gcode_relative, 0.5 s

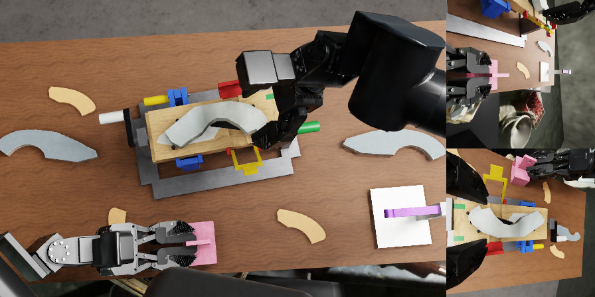R 400 -57 357, -10 50 -86, 99 14 -4, 68. L 194 58 297, 3 -82 -57, -100 -4 0, 7. Camera 163 0 1266, 20 -1 -98, -6 -100 0

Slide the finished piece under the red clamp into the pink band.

T1 G91 G1 X-1.0 Y-0.2 Z0.8 A0.1 B0.3 C0.2 S39.2
T2 G91 G1 X0.0 Y0.0 Z0.0 A0.0 B0.0 C0.0 S2.6
